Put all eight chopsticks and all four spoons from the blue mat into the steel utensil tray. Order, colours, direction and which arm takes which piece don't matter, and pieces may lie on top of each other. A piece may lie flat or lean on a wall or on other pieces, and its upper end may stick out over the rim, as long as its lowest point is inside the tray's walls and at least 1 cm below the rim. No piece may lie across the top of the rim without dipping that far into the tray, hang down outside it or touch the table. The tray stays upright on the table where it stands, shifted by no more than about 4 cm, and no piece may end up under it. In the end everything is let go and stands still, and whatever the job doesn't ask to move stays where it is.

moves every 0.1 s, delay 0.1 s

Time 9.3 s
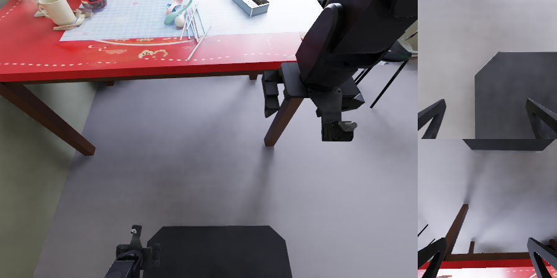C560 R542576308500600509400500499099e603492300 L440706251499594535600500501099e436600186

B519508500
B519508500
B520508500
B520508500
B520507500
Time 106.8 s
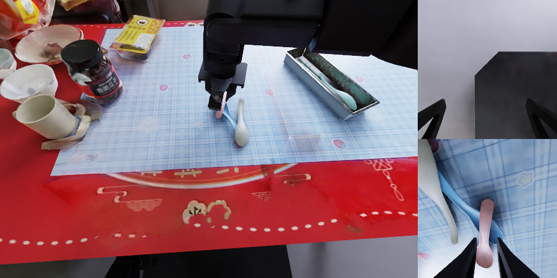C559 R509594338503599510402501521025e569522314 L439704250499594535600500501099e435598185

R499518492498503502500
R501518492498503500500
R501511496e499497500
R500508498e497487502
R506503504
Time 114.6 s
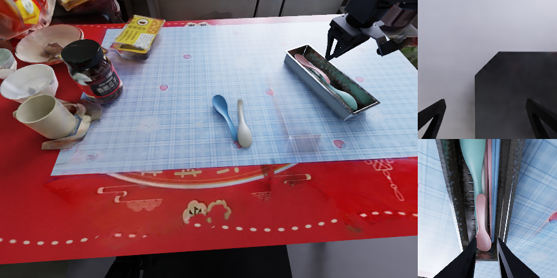C559 R584583363496600509410500457025e615504293 L439704250499594535600500501099e435598185

hold
hold
R488500493500503500506
R475501485500506500506
R463502479500503501500
R460502478500502501500
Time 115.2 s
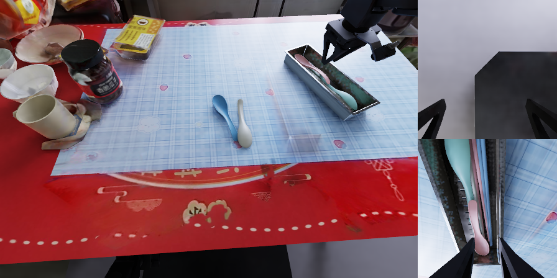C559 R578585358498600508406501466030e615504293 L439704250499594535600500501099e435598185

R461500481500502501500
R459499482500502501500
R456500482500503501500
R457500481500501501500
R458500481500501501500
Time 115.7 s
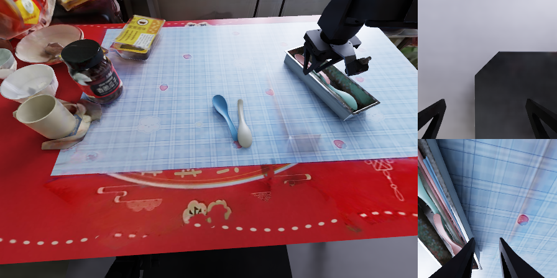C559 R563584349499600509403501478030e612505295 L439704250499594535600500501099e435598185

R459502480500503501500
R459503480500502501500
R459503479500502501500
R459502480500503501500
R459503480500502501500
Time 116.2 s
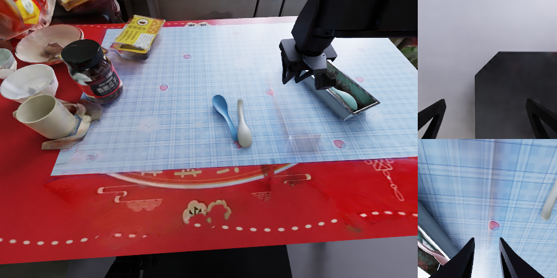C559 R548585340500600509401501490030e605508301 L439704250499594535600500501099e435598185

R459503480500502501500
R460504480499503501500
R460504481500503502500
R461507481
R465509481
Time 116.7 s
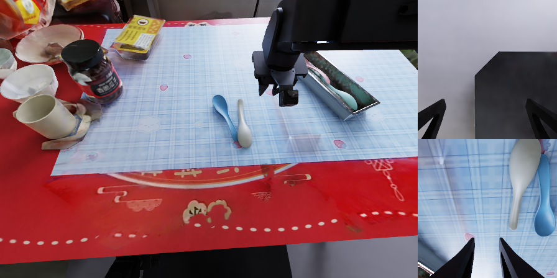C559 R532587331500600510400500499030e596515307 L439704250499594535600500501099e435598185

R470509484499498501500
R475506488
R482503493
R489507496
R493510497e493503502
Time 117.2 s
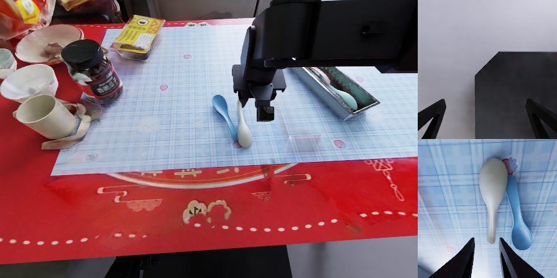C559 R524590327500600509400500498030e589522309 L439704250499594535600500501099e435598185

R493512497e493503503
R493508501
R494508502
R495510501
R495510501
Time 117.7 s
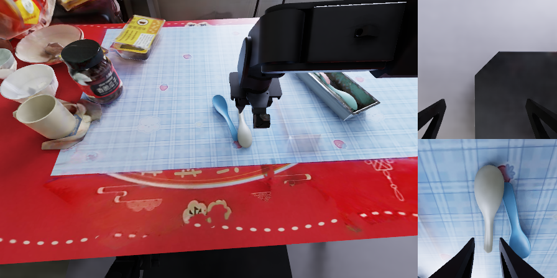C559 R523594325499600508400499498030e588524310 L439704250499594535600500501099e435598185

R495509502
R496506502
R496504502e494498502
R497502503
R497501502
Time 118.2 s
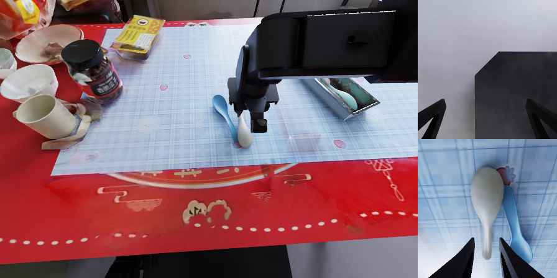C559 R523597323499600506400499498030e587525310 L439704250499594535600500501099e435598185

R496498506
R496498506
R498499503
hold
hold
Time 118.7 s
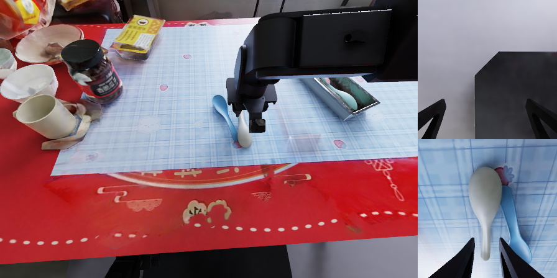C559 R522597325499600508400499498030e587525310 L439704250499594535600500501099e435598185

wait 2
R500505500
R501510501
R501514500
R502516499
R501516497
R501513498e496502501
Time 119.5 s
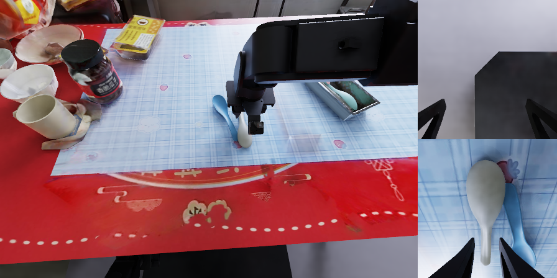C559 R522601326499600509400499497030e586527310 L439704250499594535600500501099e435598185

R500509499e496498502
R502507498
R500503502
R500504500
R500504499
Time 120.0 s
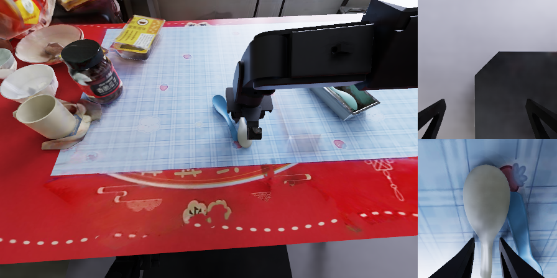C559 R522605326499600509400499497030e585528310 L439704250499594535600500501099e435598185

R500504498
R500503498499501499495
R500503498499501499495e497496501
R499502499500500500491e498496501
R501503498499499500491
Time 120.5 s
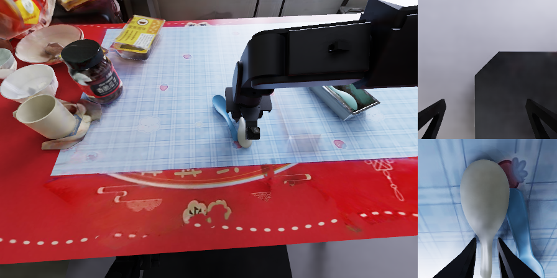C559 R522605326500600510400500498023e585527310 L439704250499594535600500501099e435598185

R500502498499500500491
R501502498499500500491
R500502498500500500491
R501502498500500500495
R500502497499500500495
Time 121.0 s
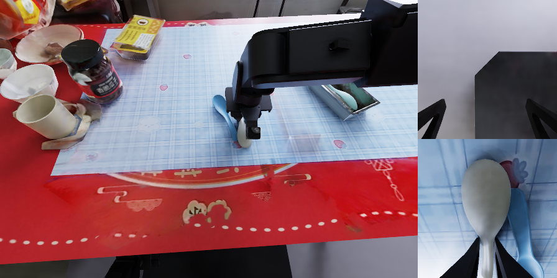C559 R522605326500600509400500498018e585526311 L439704250499594535600500501099e435598185

R500495498499500500495
R500489498499500500505
R502475501
R503465502
R513450512503499501500
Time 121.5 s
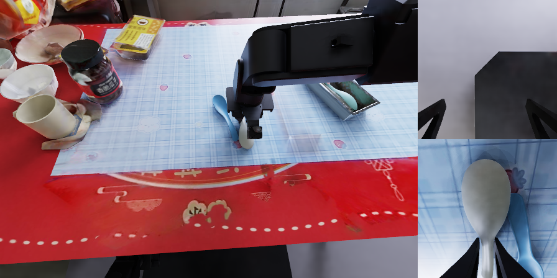C559 R522600325501600507400501498018e586521310 L439704250499594535600500501099e435598185

R525445516e521436489
R522463514e516452491
R512483509503501499500
R502501498
R502501498
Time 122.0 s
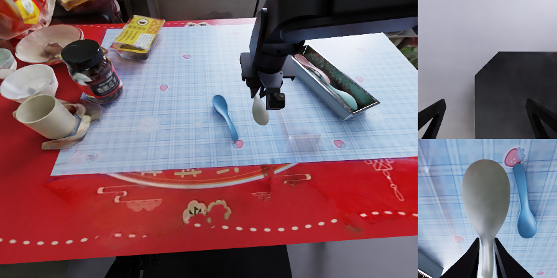C559 R528586330500600509400500498018e590506308 L439704250499594535600500501099e435598185

R502498500
R502498500
R502498500
R502498500
hold
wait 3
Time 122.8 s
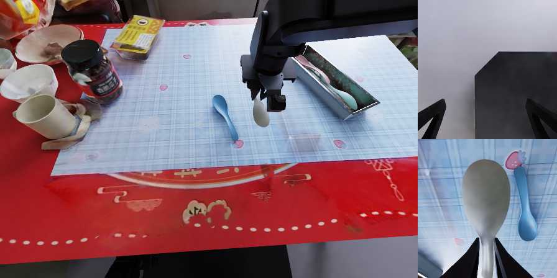C559 R529586329500600508400500498018e592505307 L439704250499594535600500501099e435598185

R514500505501496500500
R528500510501493500500
R541498515501494498500
R540498516501494498500
R535500515501495498500
R537500516501495499500
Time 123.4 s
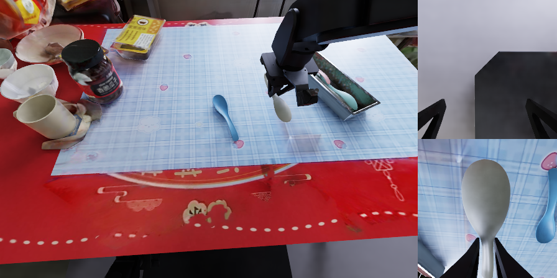C559 R543587333498600507402499482018e600498302 L439704250499594535600500501099e435598185

R538499518502495499500
R539498519502496499500
R537498519501495499500e526508484
R539499520502496499500e527513484
R534502517501497502500
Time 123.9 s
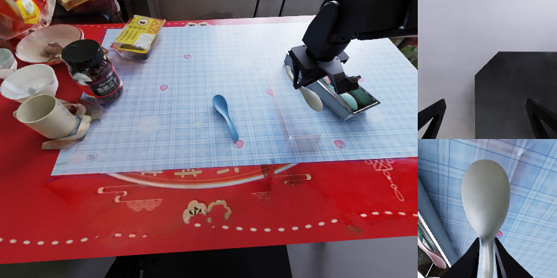C559 R559586341497600509405500468018e610497295 L439704250499594535600500501099e435598185

R536502516501496500500
R538500518501495499500e519511486
R540500518501497498500e520514486
R537503518501500501500
R536503519
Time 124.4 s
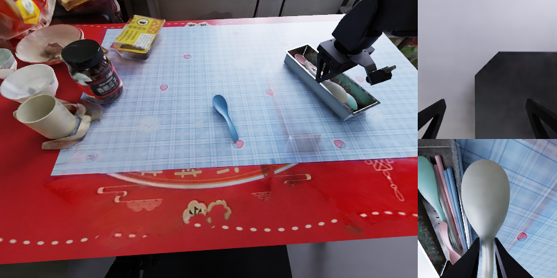C559 R575587346496600507410500456018e619502289 L439704250499594535600500501099e435598185

R530500517502502500500
R527510513e507515496
R524520511e505520499
R515526507
R510523507
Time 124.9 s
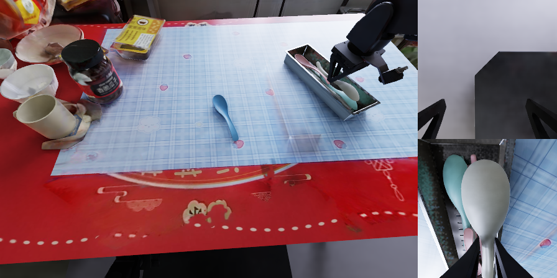C559 R586594350496600508410500457018e622507287 L439704250499594535600500501099e435598185

R503518505
R501516503
R498508505500499499514
R497503505500499499510
R498500505501500499506e499505502
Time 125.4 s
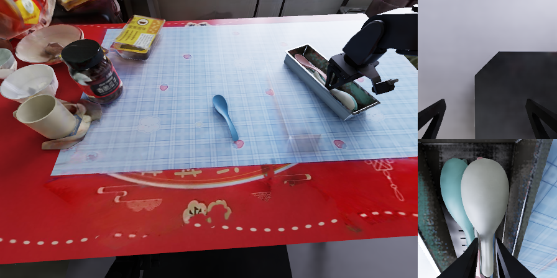C559 R587599351496600508409499458028e622511288 L439704250499594535600500501099e435598185

R499501504e500505501
R497501503
R498499504
R499493503
R499487503
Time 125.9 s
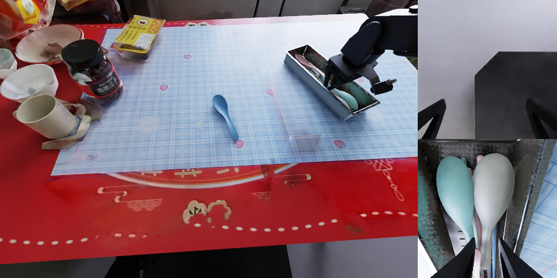C559 R587600351497600508409500458028e622511288 L439704250499594535600500501099e435598185

R498477502
R498468503
R489460498
R483460491
R484474492501498502500
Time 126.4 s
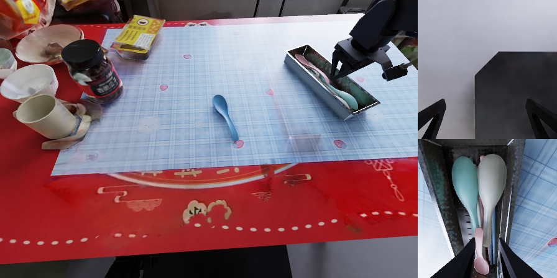C559 R585586351498600508409502459028e623506286 L439704250499594535600500501099e435598185

R491490495501498502500
R499499497
R500500497
R500500497
R500500497
R500500498
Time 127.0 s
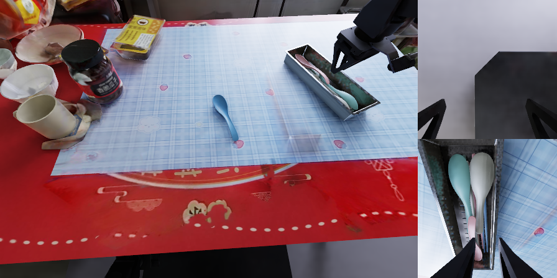C559 R583583350497600509409501458028e624504285 L439704250499594535600500501099e435598185

hold
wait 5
R486500494
R472501488500502500500
R473501488
R468501489499497500500
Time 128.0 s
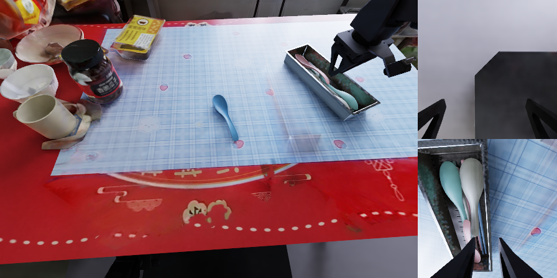C559 R578583346497600509408501461028e623504286 L439704250499594535600500501099e435598185

R465501489500500500500
R457502485500498501500
R455502483499498501500
R458502483499499500500
R457501484500499500500
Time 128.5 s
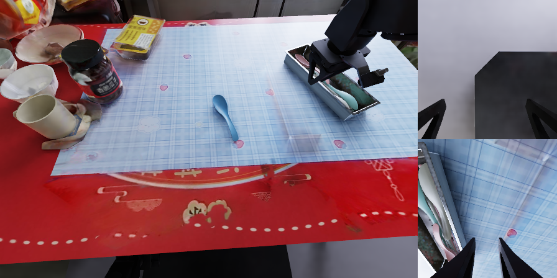C559 R563584340498600508406501466028e618505291 L439704250499594535600500501099e435598185

R457502483
R458502483500498501500
R458502483500499500500
R458501484500499500500
R457501483500499501500
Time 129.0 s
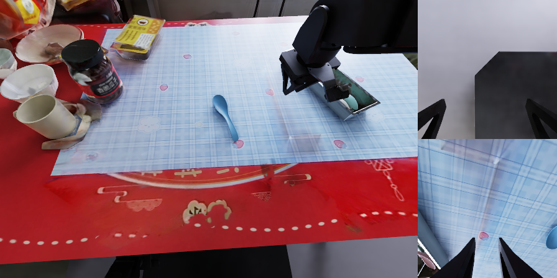C559 R546585332498600508405501470028e608508299 L439704250499594535600500501099e435598185

R459501484
R459502483499499501500
R459503484499500500500
R459503484500500500500
R460506483
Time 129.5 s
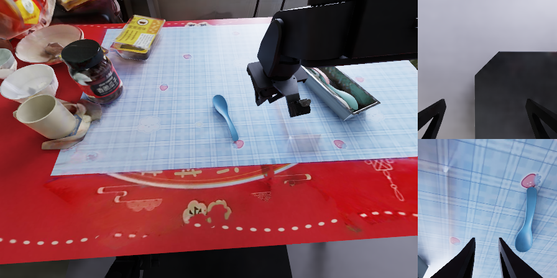C559 R529587324499600508403501475028e595513306 L439704250499594535600500501099e435598185

R463508484
R469508486
R474506490
R484502495
R490506497
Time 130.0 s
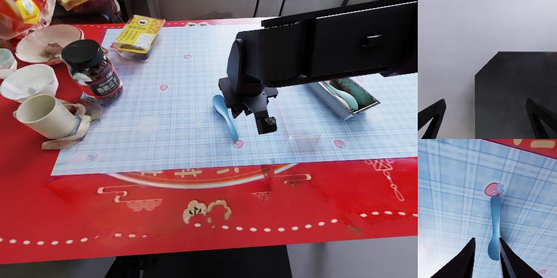C559 R517590318498600508404500473028e585520311 L439704250499594535600500501099e435598185

R494510500
R493512499
R493510500
R494508502e492499502
R495507503e492498502
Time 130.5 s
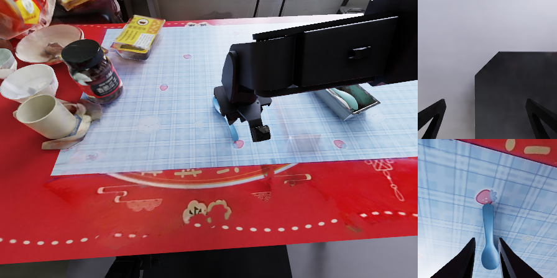C559 R515594317496600508404499473028e583523311 L439704250499594535600500501099e435598185

R496507502
R495507505
R496505504
R497504503
R497501503
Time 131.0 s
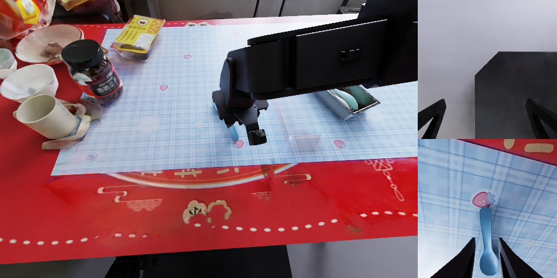C559 R515596317497600507404499473028e582524312 L439704250499594535600500501099e435598185

R497501503
R497501503
R497501503
R498501503
R499500502
hold
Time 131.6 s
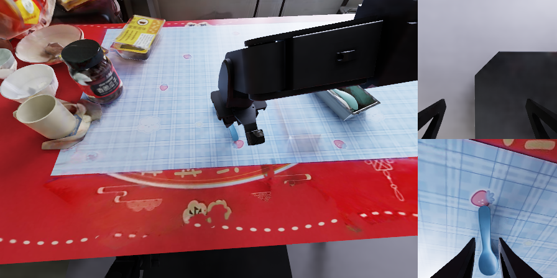C559 R514597317498600507404500473028e581524312 L439704250499594535600500501099e435598185

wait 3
R500505502500499500500
R501510503501498501500
R502513502
R503515499499499500500
R503514500
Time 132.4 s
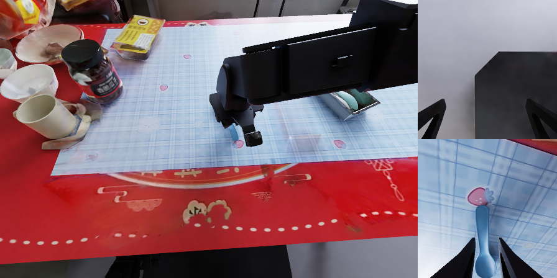C559 R513600318496600509405499469028e580526312 L439704250499594535600500501099e435598185

R504511501
R503509500
R503507500
R503505499
R503504500
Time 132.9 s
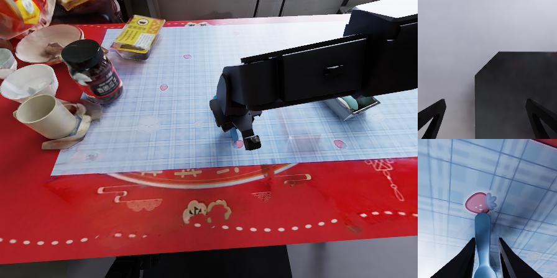C559 R513604319496600509405499469028e580528312 L439704250499594535600500501099e435598185

R503503500500501499495e500497500
R503503500500501499495e500496501
R502501498498501500491
R501500498499500500491
R501500498499500500491
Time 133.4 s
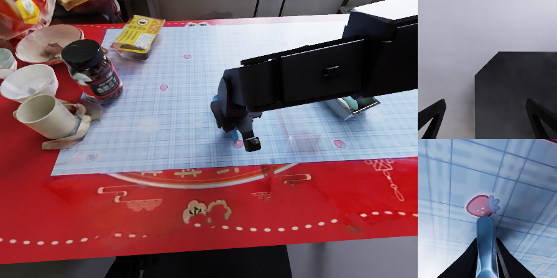C559 R514605319497600509405500470016e580528312 L439704250499594535600500501099e435598185

R501500498499500500493
R501500498499500500495
R501500498499500500495
R501494499499500500505
R501487499
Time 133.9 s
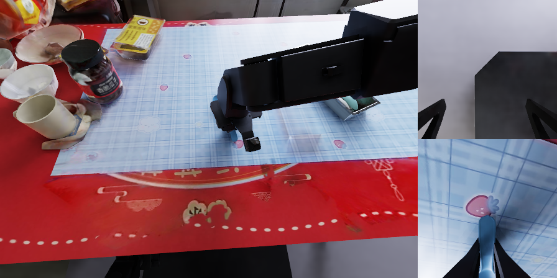C559 R514605318497600508405499470015e580526312 L439704250499594535600500501099e435598185

R502475503
R503467503
R514456510
R524449515
R519465514503501501500
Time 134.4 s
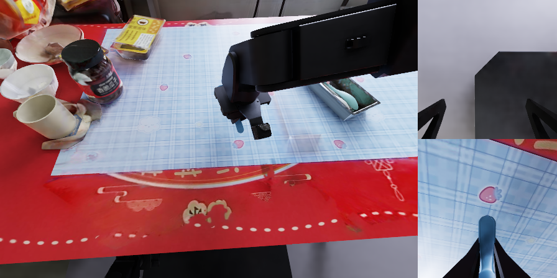C559 R519590321498600507405500470015e583517311 L439704250499594535600500501099e435598185

R507486506e506484497
R498502495e498497501
R499500498
R497498498
R497498499
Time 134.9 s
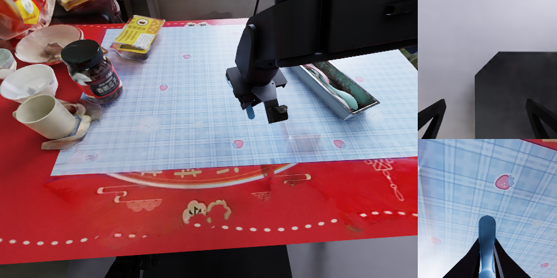C559 R522586322497600508404500471015e588509309 L439704250499594535600500501099e435598185

R497498499
R498499500
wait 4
R512499508
R525500515500498500500
R539500524
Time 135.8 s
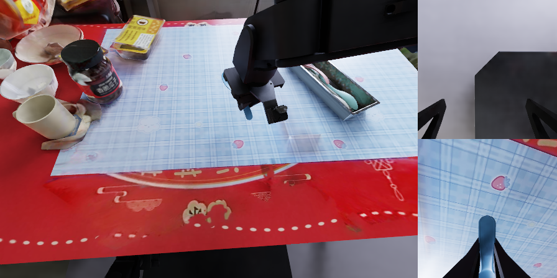C559 R522586323495600508407498464015e590508308 L439704250499594535600500501099e435598185

R544502527501503498500
R538502525
R539502524500502498500
R540501525500501499500
R541501526501503499500
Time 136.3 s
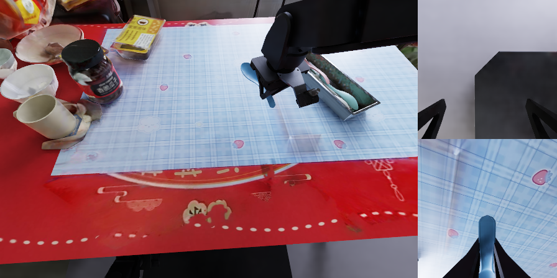C559 R537586333495600507408498461015e600503303 L439704250499594535600500501099e435598185

R541502526501503499500
R541502525
R541501525501503498500
R542500525501502498500
R541501525
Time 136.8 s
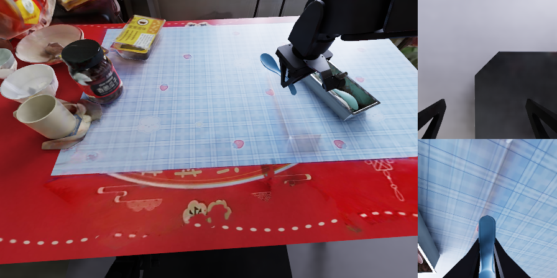C559 R551586342495600507410498457015e608501298 L439704250499594535600500501099e435598185

R542501525501503499500e517508489
R543501525501503499500e517509489
R542503524500503501500
R540505521
R542504522501504499500
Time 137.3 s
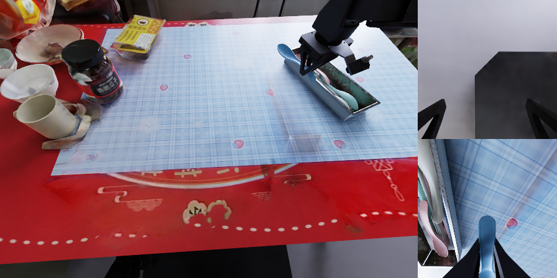C559 R566585353495600508411499455015e612503295 L439704250499594535600500501099e435598185

R544506522500504498500
R538506517500505498500
R534513514500505499500e505514498
R531520512500503499500e504518500
R525528507499505500500
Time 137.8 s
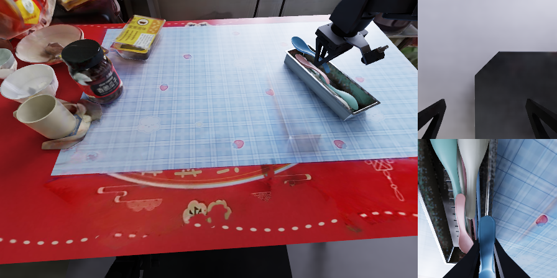C559 R578589361495600508411500454015e613506295 L439704250499594535600500501099e435598185

R517526504500505499500
R509520501
R506518500
R505511501499501499514
R505507501499501499510
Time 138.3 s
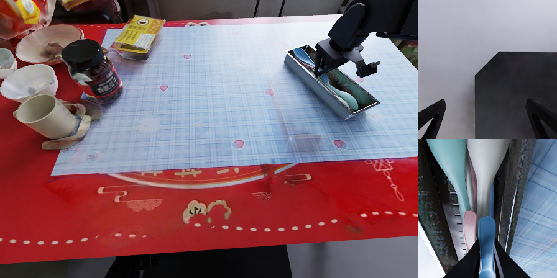C559 R581597362495600509410500457018e613511296 L439704250499594535600500501099e435598185

R505504501500501499506
R505504500
R505504500
R505503500
R504497500
